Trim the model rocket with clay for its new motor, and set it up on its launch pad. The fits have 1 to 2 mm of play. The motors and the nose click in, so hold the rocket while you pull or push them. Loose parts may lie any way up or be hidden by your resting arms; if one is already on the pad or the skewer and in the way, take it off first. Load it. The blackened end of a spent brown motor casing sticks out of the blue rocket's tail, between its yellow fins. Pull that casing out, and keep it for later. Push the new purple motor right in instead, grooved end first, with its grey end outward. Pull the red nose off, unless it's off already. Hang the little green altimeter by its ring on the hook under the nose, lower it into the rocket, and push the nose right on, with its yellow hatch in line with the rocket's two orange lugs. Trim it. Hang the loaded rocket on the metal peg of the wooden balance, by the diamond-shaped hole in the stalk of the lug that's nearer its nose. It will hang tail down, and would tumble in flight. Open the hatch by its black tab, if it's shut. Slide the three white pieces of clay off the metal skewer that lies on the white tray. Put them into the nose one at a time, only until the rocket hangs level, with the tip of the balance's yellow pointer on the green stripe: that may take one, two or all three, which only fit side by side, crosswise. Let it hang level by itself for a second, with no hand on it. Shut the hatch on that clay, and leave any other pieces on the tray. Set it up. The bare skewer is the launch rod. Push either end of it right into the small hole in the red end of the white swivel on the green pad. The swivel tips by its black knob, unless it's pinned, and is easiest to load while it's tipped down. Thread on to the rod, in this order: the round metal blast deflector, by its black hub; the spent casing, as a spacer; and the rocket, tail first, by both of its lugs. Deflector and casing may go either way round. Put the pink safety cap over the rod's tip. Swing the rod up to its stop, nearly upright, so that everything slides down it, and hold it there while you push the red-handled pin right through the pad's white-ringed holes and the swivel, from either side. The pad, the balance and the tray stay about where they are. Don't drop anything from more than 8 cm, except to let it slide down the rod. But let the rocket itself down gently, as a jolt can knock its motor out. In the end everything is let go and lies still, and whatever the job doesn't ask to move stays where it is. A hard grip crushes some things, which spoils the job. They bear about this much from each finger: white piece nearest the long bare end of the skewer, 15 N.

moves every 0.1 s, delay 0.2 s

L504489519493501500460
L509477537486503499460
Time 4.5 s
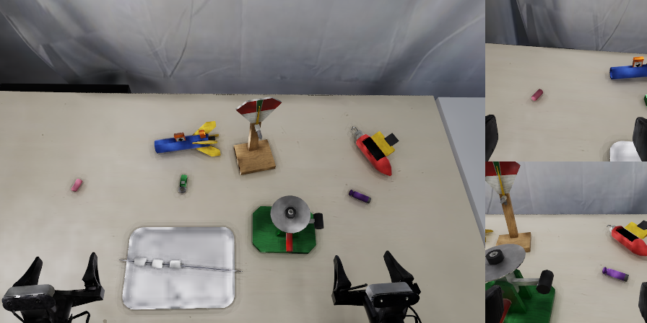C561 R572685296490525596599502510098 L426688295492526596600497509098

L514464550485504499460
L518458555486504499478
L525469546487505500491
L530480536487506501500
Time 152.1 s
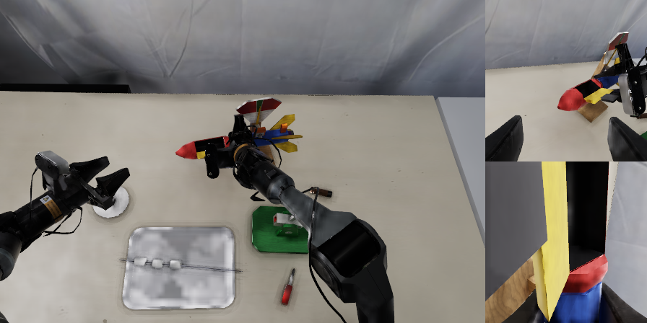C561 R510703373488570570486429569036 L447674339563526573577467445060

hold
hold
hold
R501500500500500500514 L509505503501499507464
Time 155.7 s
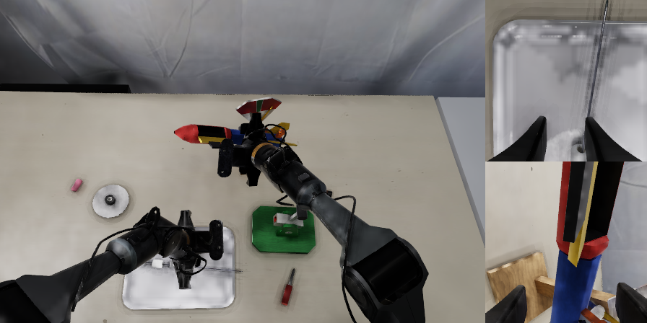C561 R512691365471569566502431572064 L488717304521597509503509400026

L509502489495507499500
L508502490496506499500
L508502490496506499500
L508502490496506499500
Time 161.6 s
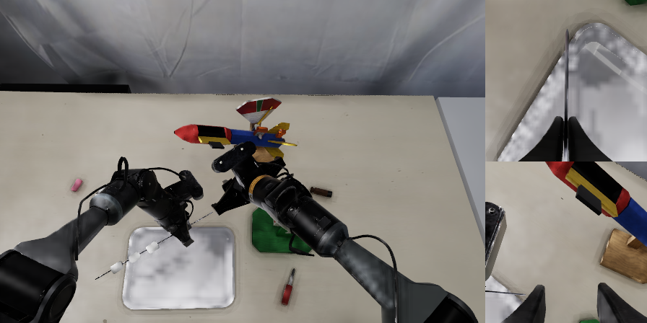C561 R505677332465577554582496558037 L479712321534594497557477421002

R478505481493511510500 L492488517495484494500
R477509483494510508500 L494489516496486495500
R473513484494509507500 L494489516496486494500
R470514483494510508500 L493488517496485494500
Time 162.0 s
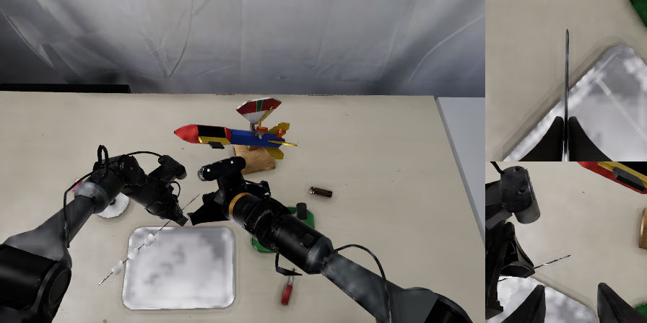C561 R496679324463576553589512545037 L475710327539592499571470436002

R466513483495509508500 L493488517496485494500
R463511484496508509500 L493488517496485494500
R461511485496508509500 L493488517496485493500
R470508489497506508500 L495489513497489494500
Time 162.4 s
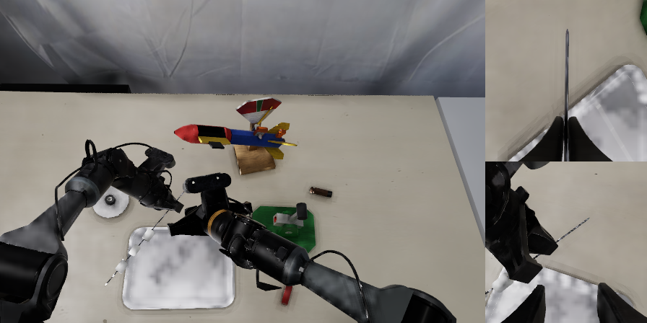C561 R486685317463578551592522534037 L471709333543590503579464450002

R470508489497506508500 L496489513498489494500
R466508488497506508500 L495488514498488494500
R461510485496507509500 L494488516498486493500
R469508488497506507500 L495488515499489494500
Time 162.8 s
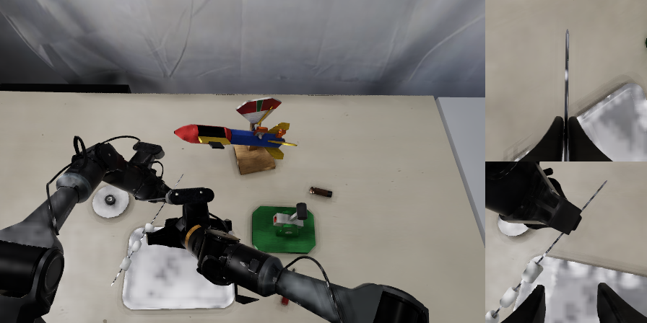C561 R476689313461577550592530524037 L469708336546588506583459462002

R482503494499503505500 L493487519499486493500
R493499499 L490486525499482492500
R497497502 L486485529499477491500
R498497502 L485484531500476490500
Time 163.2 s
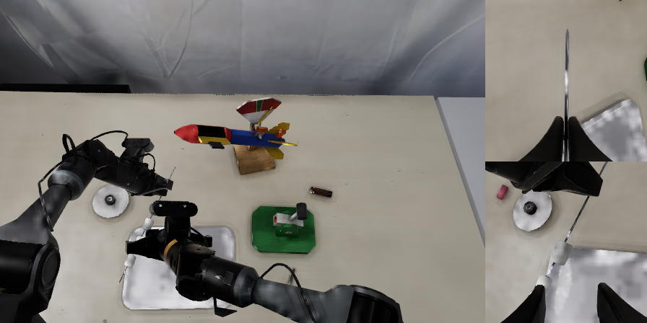C561 R469692309460577550591536518037 L466706341550586511585453476002

R498497501 L486484530501477490500
R498497501 L488484528501480491500
R498498501 L490486524502483493500
R499498501 L494488517502489495500
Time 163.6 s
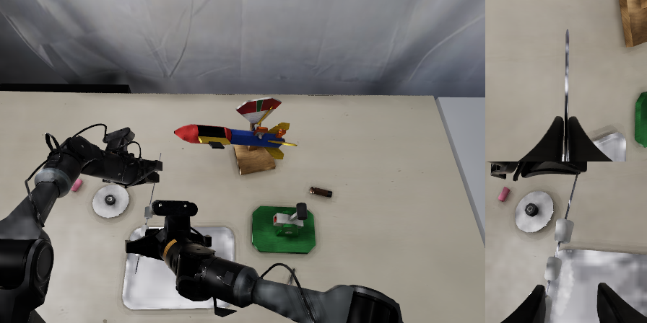C561 R469692309459576550591537518037 L460704348553582523584446498002

R499498501 L495488515502491496500
L496489513502492496500
L496489514502491496500
L495489514502491496500
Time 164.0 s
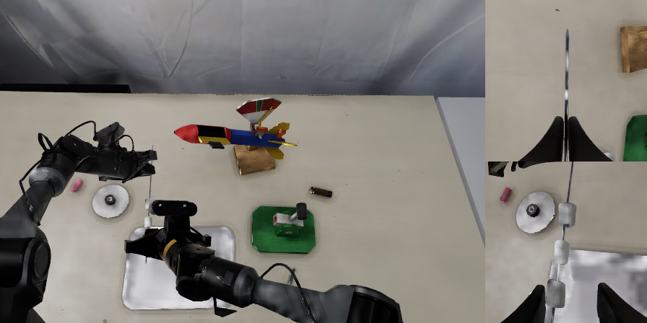C561 R468692309459576550591537519037 L458703352553580529582443507002

L495489514502492496500
L495489514502492496500
L496489513502493496500
L498489510502495497500
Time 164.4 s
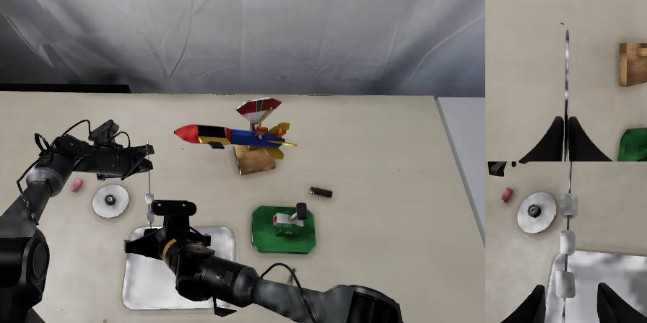C561 R468691309458576550591537519037 L457702354552579533580441514002

L499490508502497497500
L500490507502498498500
L500491507502499498500
L500491506502499498500
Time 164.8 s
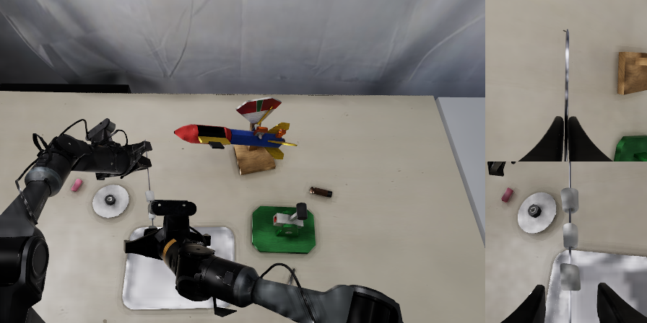C561 R468691309458576550591537519037 L456702356553578535578440517002

L501493504
L501495502
L501497501
hold
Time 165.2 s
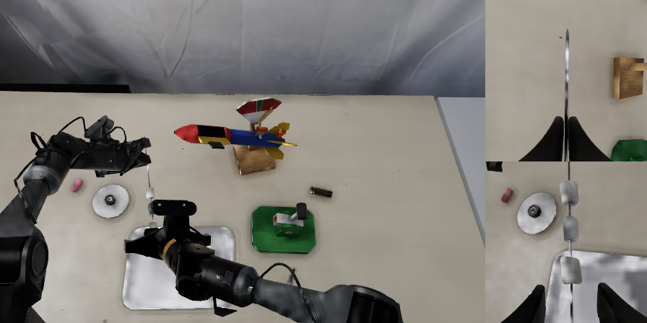C561 R468691309458576550591537519037 L456700357553577537577439516002

hold
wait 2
R497507505500501499495
R494513509501501500495
R493516511
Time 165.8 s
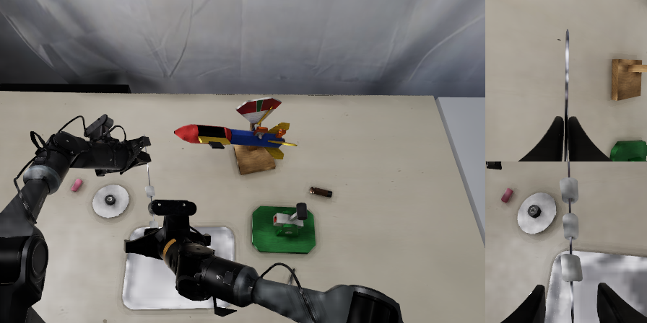C561 R468691309458576550591537519034 L456700358553576537577439516002

R493515510
R494511508
R494508507
R494507506
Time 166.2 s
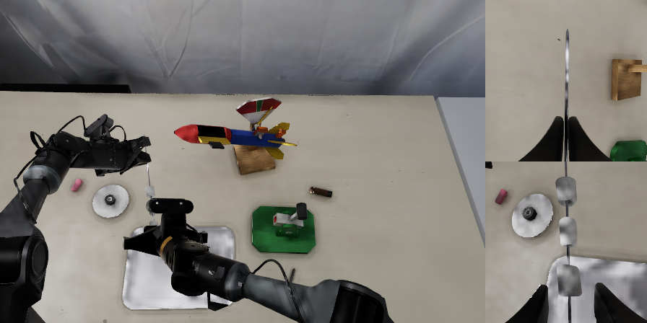C561 R466697313460576551591536519032 L456700358553576537577439516002

R495507505
R495507505
R495507505
R497505504
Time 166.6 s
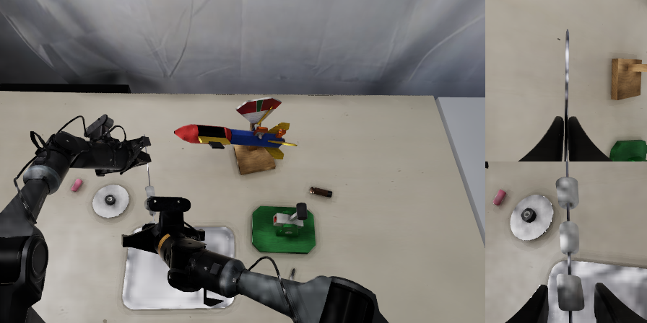C561 R465699314459576551591536519032 L456700358553576537577438516002

R498503502
hold
hold
hold
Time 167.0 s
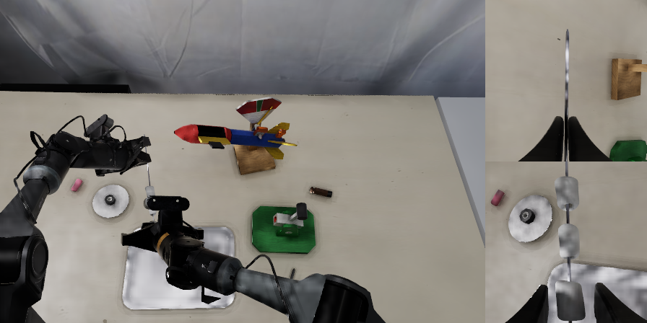C561 R464700315459576551591536519032 L456700358553576537577438516002

R499500500500500500495
R499500500500500500495
R499500500500500500495
R500501500500500500495
R500501500500500500495
R500500500500500500495
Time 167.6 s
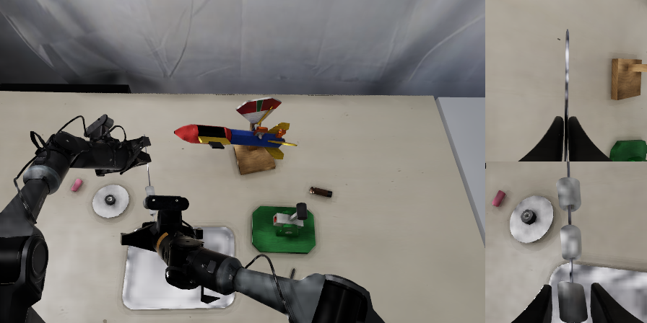C561 R464700315459575551591536519025 L456700358553576537577438516002

R500500500500500500495
hold
hold
hold
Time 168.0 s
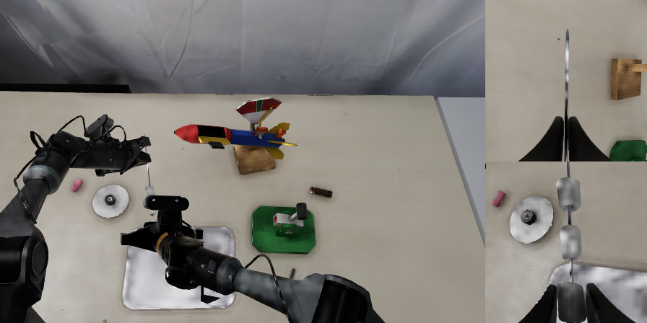C561 R464700315459575551591537519019 L456700358553576537577438516002

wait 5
R502500493
R503500486
R505500476
R507500468
R508500464
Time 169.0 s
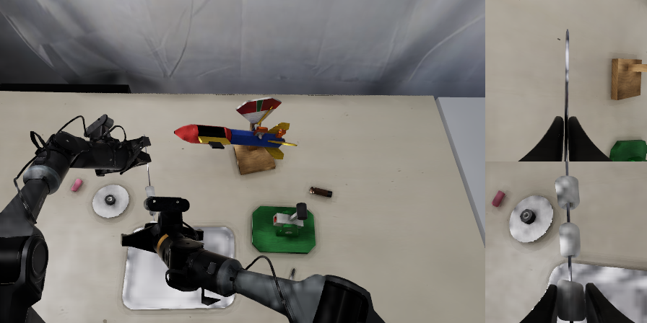C561 R464700313459575552591537519019 L456700358553576537577438516002

R509500463
R513493464
R516487465
R529473483
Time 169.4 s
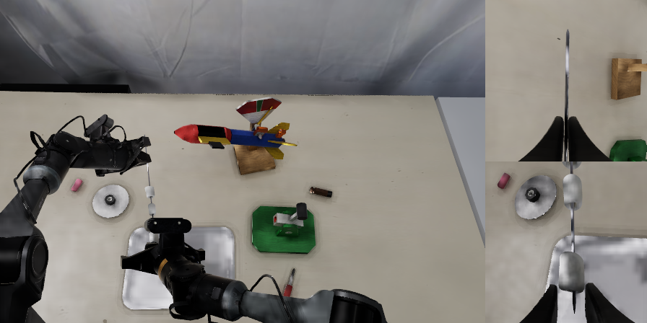C561 R465700301457575551590538520019 L456700357553576537577438516001

R542463502500502498500
R551458515499502497500
R555457518498501497500
R554460519498500497500
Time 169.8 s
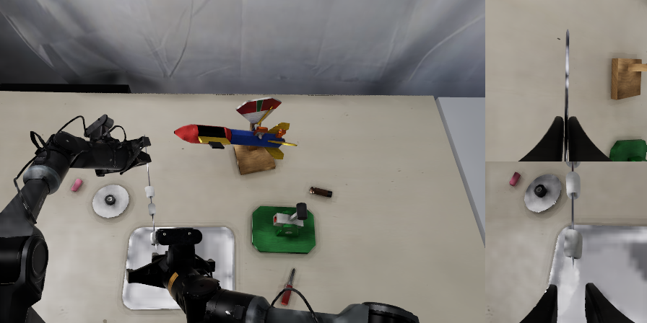C561 R474687299456574551589540520019 L456700357553576537577438516001

R552462518498500497500
R547468521498499497500
R542472525497499497500
R533477529497499498500
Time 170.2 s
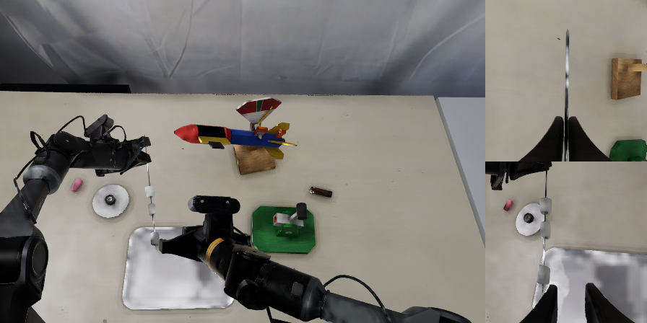C561 R490673307457575551590539519019 L456700357553576537577438516001

R526481531
R518488523
R513494526
R510499531498498499500
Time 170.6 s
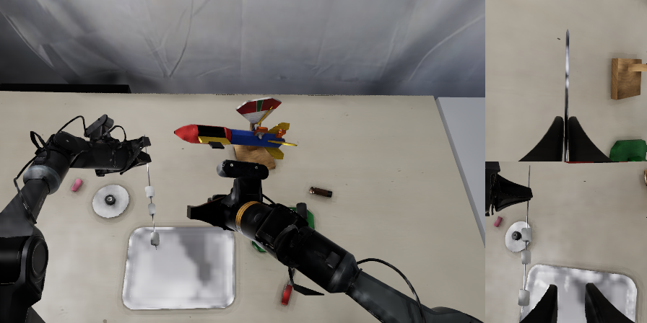C561 R500665319458575550590539518019 L456700357553576537577438516001

R508501531498498499500
R505504533498498499500
R503506535498498499500
R502508538497498499500
